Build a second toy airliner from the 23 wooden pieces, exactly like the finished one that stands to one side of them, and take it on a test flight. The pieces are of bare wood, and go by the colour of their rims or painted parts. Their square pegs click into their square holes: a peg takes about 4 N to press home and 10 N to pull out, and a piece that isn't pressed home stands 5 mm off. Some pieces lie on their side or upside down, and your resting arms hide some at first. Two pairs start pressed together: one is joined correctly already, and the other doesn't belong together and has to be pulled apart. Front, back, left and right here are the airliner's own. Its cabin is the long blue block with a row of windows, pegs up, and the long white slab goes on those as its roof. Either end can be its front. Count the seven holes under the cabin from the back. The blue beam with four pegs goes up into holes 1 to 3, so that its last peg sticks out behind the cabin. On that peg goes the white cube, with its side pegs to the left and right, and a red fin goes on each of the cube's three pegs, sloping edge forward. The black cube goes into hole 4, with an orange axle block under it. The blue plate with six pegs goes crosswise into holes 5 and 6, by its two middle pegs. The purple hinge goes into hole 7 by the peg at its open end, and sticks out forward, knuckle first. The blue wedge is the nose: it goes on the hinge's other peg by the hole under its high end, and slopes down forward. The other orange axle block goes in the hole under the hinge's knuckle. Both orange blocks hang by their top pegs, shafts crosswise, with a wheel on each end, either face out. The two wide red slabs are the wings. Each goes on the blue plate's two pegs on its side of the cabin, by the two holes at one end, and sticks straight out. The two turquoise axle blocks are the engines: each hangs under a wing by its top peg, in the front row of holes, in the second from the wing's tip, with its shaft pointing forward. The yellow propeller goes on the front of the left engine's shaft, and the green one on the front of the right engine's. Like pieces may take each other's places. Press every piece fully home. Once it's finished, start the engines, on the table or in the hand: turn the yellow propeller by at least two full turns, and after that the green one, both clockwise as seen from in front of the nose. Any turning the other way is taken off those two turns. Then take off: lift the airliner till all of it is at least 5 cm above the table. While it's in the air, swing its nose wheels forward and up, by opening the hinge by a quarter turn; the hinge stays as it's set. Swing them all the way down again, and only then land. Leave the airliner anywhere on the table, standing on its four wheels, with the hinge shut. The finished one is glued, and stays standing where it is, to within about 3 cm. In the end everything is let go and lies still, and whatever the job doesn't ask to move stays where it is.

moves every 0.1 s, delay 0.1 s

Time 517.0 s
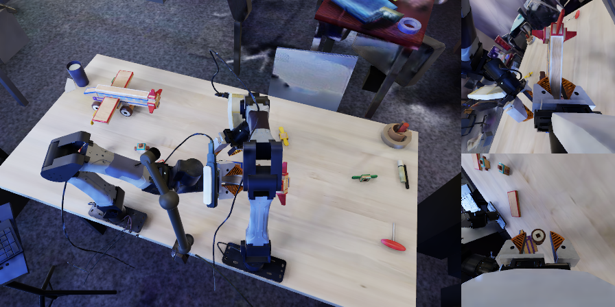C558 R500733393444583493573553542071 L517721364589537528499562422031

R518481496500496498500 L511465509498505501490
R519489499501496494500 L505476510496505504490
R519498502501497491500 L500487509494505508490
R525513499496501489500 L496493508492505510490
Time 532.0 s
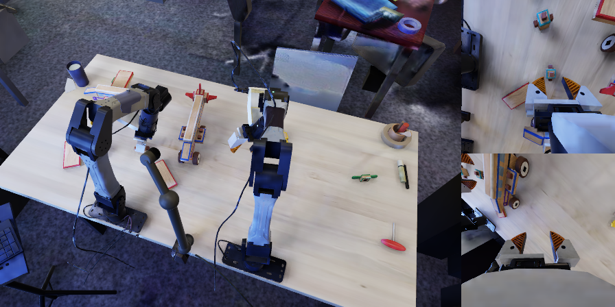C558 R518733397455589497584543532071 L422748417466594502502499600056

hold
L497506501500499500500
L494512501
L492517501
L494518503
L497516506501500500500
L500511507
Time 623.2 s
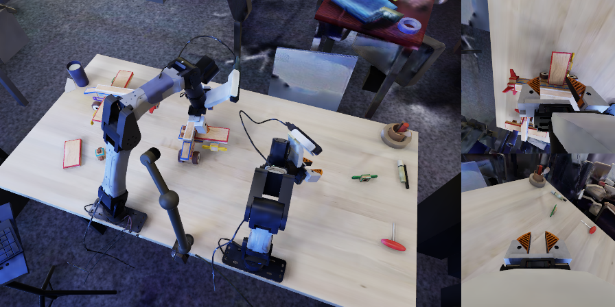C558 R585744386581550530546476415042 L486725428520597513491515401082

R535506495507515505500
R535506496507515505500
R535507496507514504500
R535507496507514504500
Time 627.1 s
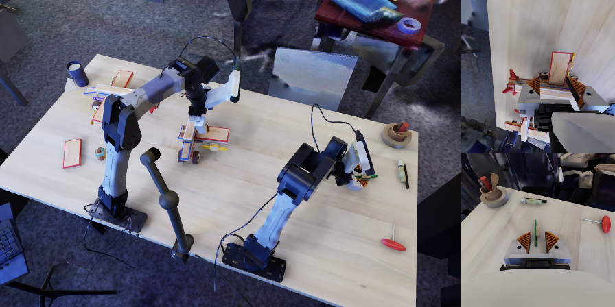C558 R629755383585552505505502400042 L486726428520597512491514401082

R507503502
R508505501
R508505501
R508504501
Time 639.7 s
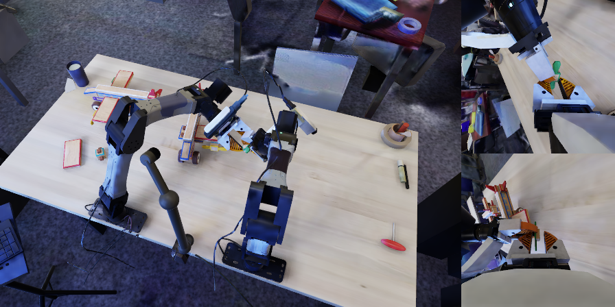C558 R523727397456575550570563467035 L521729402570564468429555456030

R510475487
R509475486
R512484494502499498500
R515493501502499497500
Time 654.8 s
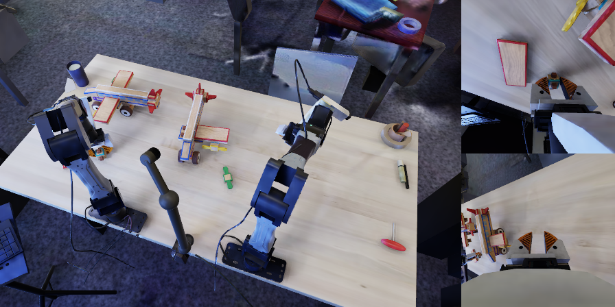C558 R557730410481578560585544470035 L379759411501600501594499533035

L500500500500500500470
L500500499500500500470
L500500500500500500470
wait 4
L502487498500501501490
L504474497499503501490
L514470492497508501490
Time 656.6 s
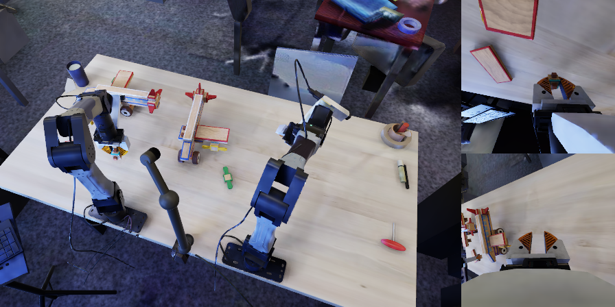C558 R557730410481578560585544470035 L400751406496600494600504496031

L537493491501519502490
L537494491501519501490
L537495490502519501490
L537496489502518500490
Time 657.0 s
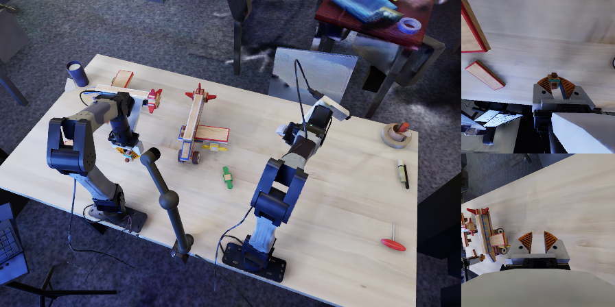C558 R557730410481578560585544470035 L413751403494600495596505473031

L537496488503518499490
L537496488503518498490
L537497488504517497490
L538497487504517496490
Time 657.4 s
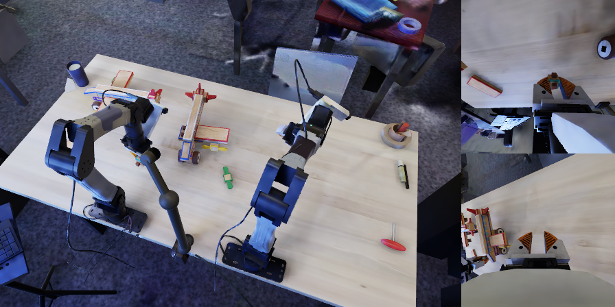C558 R557730410481578560585544470035 L425751399493600497587505451031

L538498485503517495490
L538499484503516495490
L538499483502516494490
L528498488502510495490
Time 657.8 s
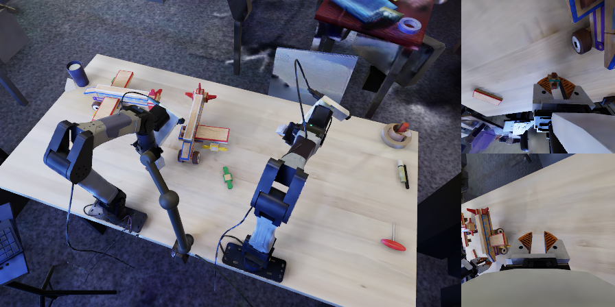C558 R557730410481578560585544470035 L436752393494600500575505434031

L525498488502508494490
L522499488502507494490
L523499486501508494490
L520498490501506494490
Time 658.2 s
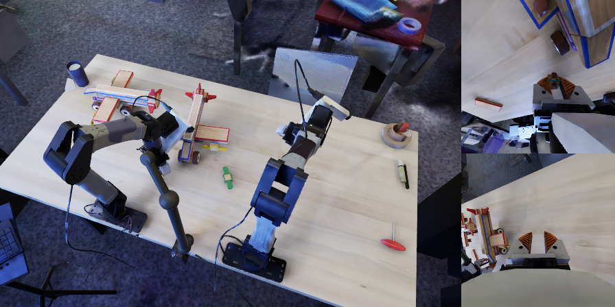C558 R557730410481578560585544470035 L442753389496600501567503425031

L516501494501504495490
L513503495501502496490
L511505495501502496490
L511505496500501496490
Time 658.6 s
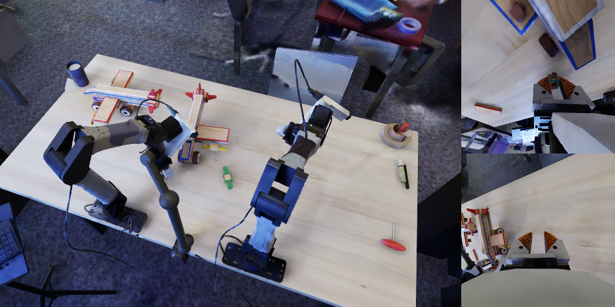C558 R557730410481578560585544470035 L445755387498600501562502422031

L511505497500501496490
L511505497500501496490
L511506496500502497490
L509504496
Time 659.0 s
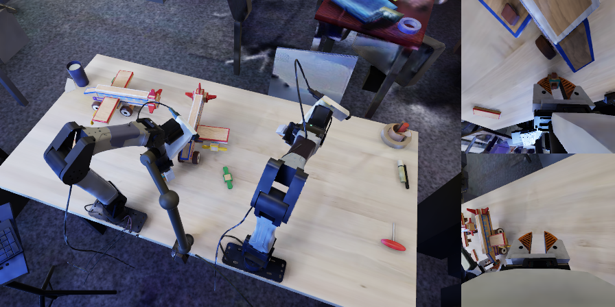C558 R557730410481578560585544470035 L446757386500600502561501421031

L508501497
L507499498
L506499498
L506499498
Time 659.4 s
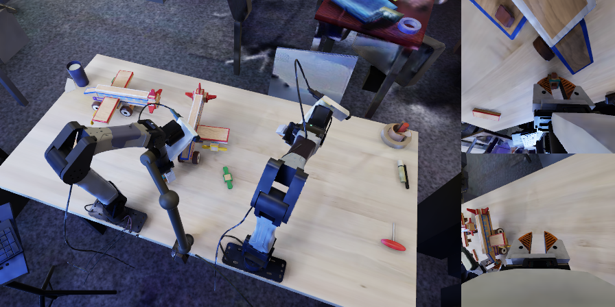C558 R557730410481578560585544470035 L447758386500600502560501420031

L506499497
L505499498
L504499499
L502499500
hold
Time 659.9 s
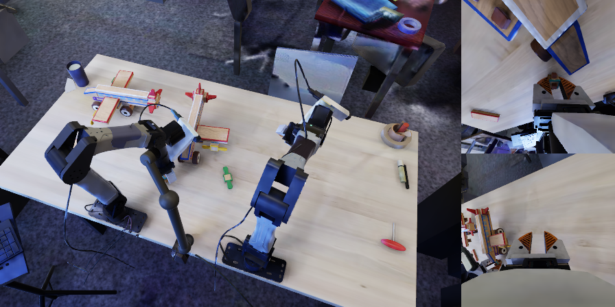C558 R557730410481578560585544470035 L448758385501600501560500420031

hold
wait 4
L501499501500500500521
L501499501500500500521
L501499501500500500519
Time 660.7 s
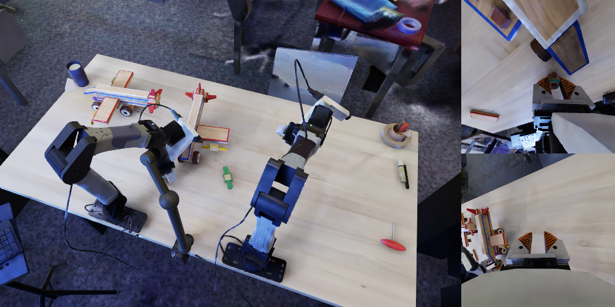C558 R557730410481578560585544470035 L448758385501600501560500420040

hold
hold
hold
L500489500
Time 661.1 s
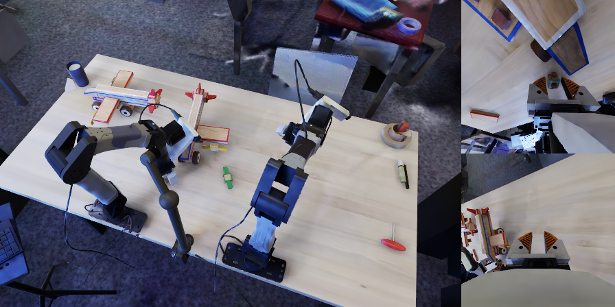C558 R557730410481578560585544470035 L448758385502600501560500420050

L499479499
L495465498499499501500
L489455498499497501500
L475459497497492503500
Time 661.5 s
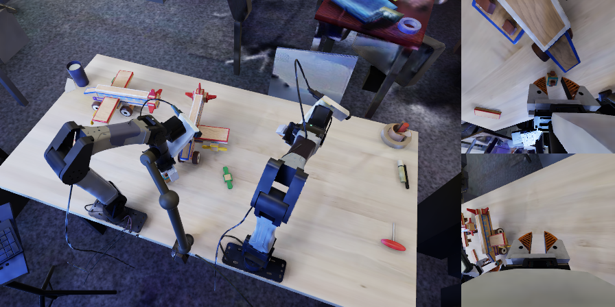C558 R557730410481578560585544470035 L449751387502600502560500420050

L462467496494488505500
L452480496491485506500
L451485496490484506500
L455488498490485504500
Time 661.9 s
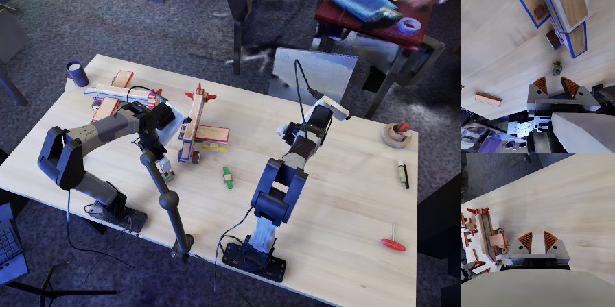C558 R557730410481578560585544470035 L440742389499600498571499430050

L458489500491485502500
L460492503492485501533
L462495504491485500533
L463497506492485499518
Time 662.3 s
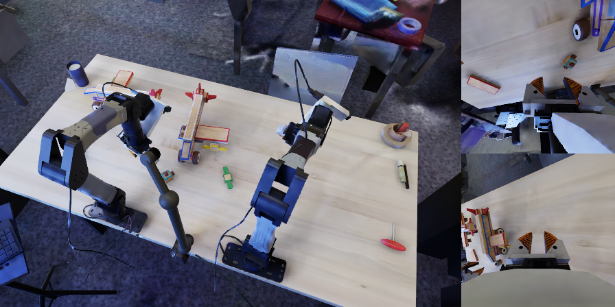C558 R557730410481578560585544470035 L427739391499600491585496447073

L465498508493486498500
L466499510495487497500
L467500511495488497500
L468501512496489497500
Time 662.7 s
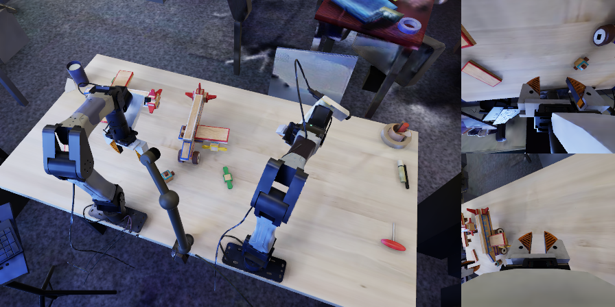C558 R557730410481578560585544470035 L415738396503599486593492465082

L468502512497489497500
L468502512499490498500
L468503513500490498500
L467504514501491498500
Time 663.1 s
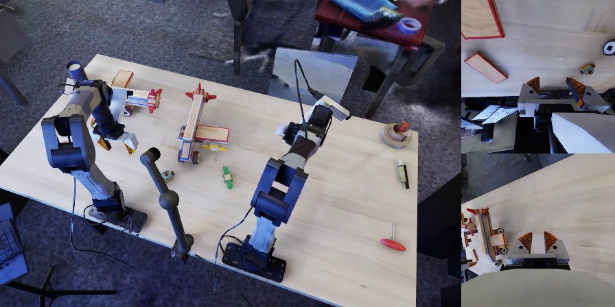C558 R557730410481578560585544470035 L404739402507599484597490479082

L466505515502491499500
L466506515502491499500
L466506515503492500500
L465506514503492500500
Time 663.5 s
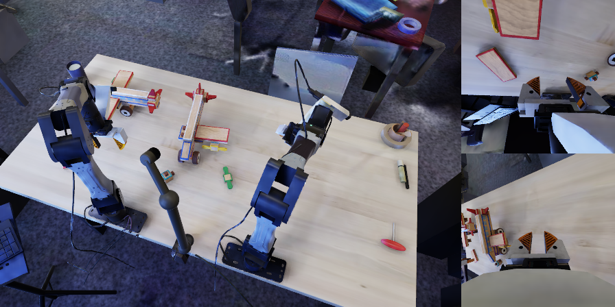C558 R557730410481578560585544470035 L393741407509599486599490492082

L464507513503492500500
L463508513503493501500
L463509512503493502500
L462509511503493502500
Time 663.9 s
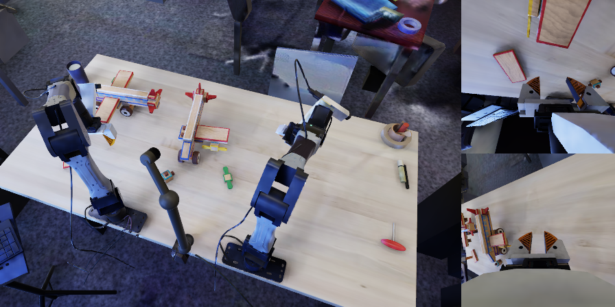C558 R557730410481578560585544470035 L382743411510599490600490502082

L461509510503493503500
L460509510503493503500
L460510509503494504500
L459511508503494505500
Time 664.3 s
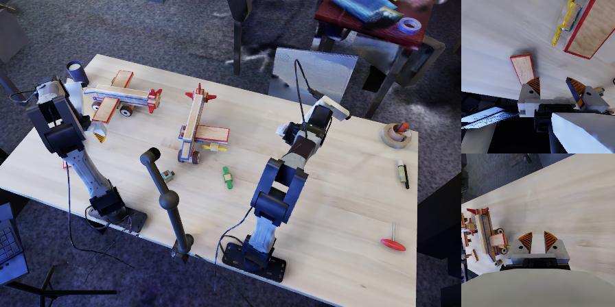C558 R557730410481578560585544470035 L371745415509599495599492511082

L459512507503494505500
L470509504502496504500
L472509503502497504500
L474509502501497504500
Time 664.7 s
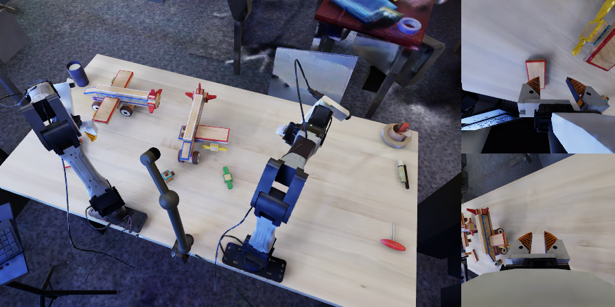C558 R557730410481578560585544470035 L361748418506600498598494517082

L472509503501497504500
L477508501501497503500
L481508500501498503500
L484508499500499503500
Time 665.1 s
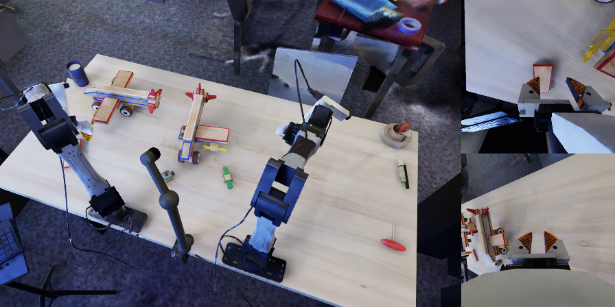C558 R557730410481578560585544470035 L355751420504600501598496521082

L485510499500499503500
L485510498500499503500
L485509498500498503500
L486509497500498502500
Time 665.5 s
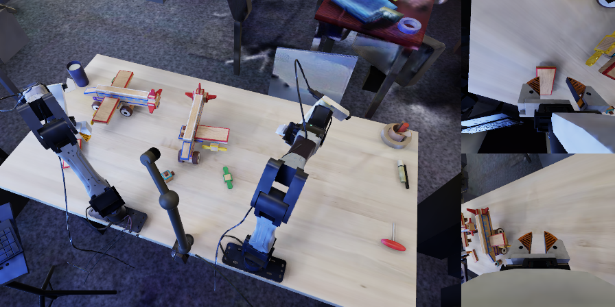C558 R557730410481578560585544470035 L353752421503600502598497522082

L486511496
L489510496
L491507496
L492504496
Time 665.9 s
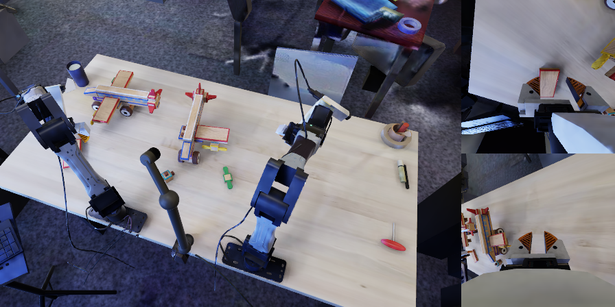C558 R557730410481578560585544470035 L351754421502600502597497523082

L493503496
L493503496
L494502496
L496502497
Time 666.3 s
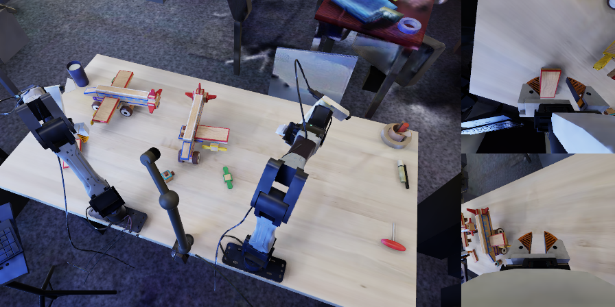C558 R557730410481578560585544470035 L350755420502600502597498524082

L498501498
hold
hold
hold
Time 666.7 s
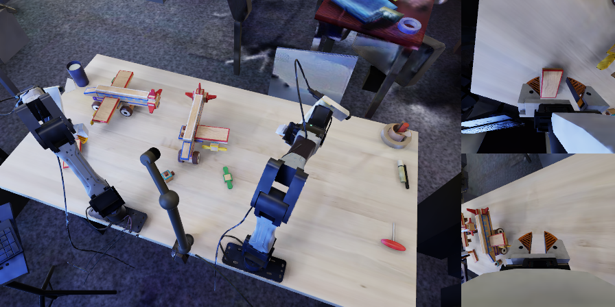C558 R557730410481578560585544470035 L349755420501600502597499523082

L501504499500499501500
L500507499
L501509498
L503511497499499501500
L504512496
L504513496
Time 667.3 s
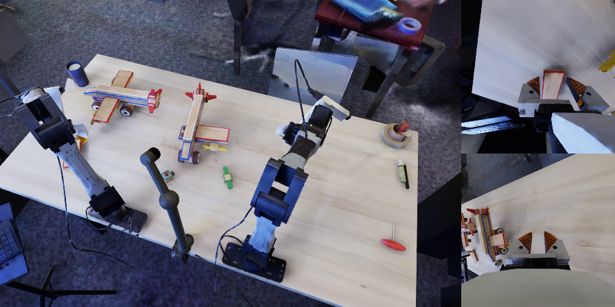C558 R557730410481578560585544470035 L348757420499600503597500523082

L504511498
L504509498
L504507498
L505505497
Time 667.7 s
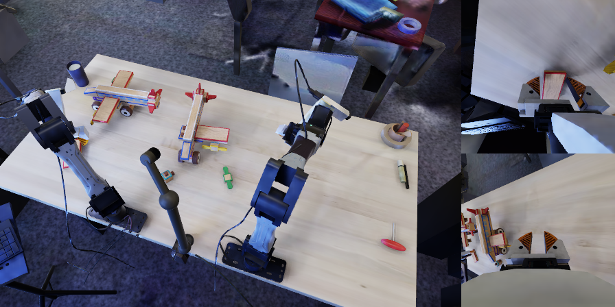C558 R557730410481578560585544470035 L348758420498600502597501523082

L506505496
L506505496
L505504497
L503502498
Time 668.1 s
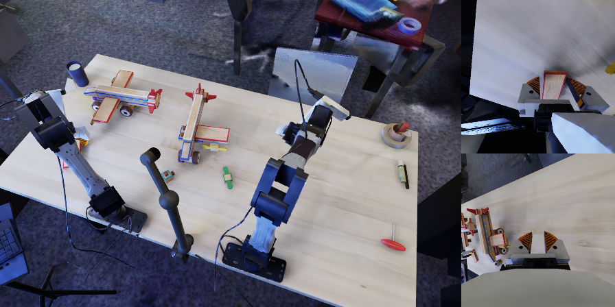C558 R557730410481578560585544470035 L348759420499600502597501524082

L502501499
hold
hold
hold
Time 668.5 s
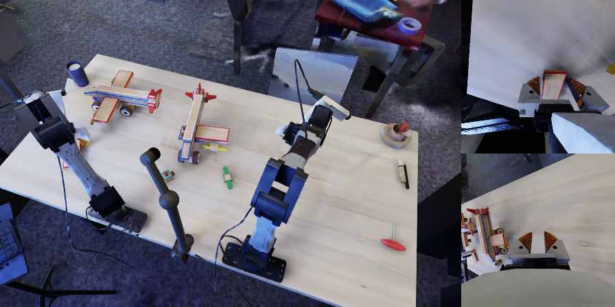C558 R557730410481578560585544470035 L349760419499600501597501525082

hold
L500499500500500500460
L500499500500500500460
L500499500500501500460
L500499500500501500460
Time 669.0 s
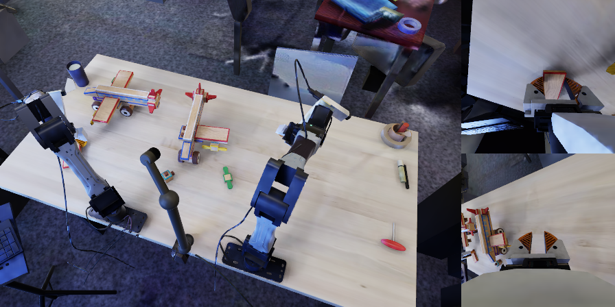C558 R557730410481578560585544470035 L349760419499600502597501525063

L500499500500500500460
L500499500500500500460
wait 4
R492502495500496500500 L502489499
R484503490499491499500 L504478497500499500490
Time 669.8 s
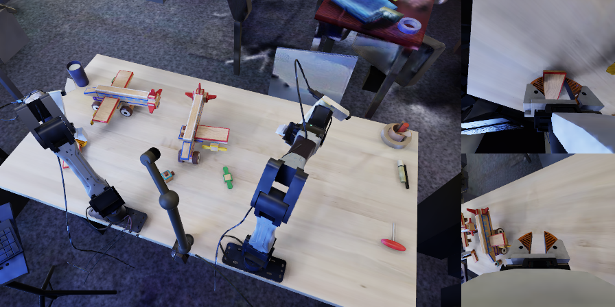C558 R557730410481578560585544471035 L349760419499600501597500525063

R475505484498487499500 L512469490501496498490
R468507480498484500500 L519461485502492497490
R470503482499486500500 L517464487503492498490
R466501482500483501500 L523469483503491497490
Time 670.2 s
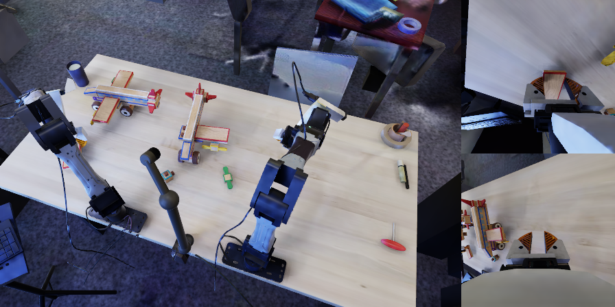C558 R554733406477580555588542476035 L351754416501600500596500528063

R463500482500482501500 L528477480502489495490
R458502478500479501500 L534480478502487493490
R455504476500478502500 L535477479502486494490
R455504475500477502500 L535477482503485494490
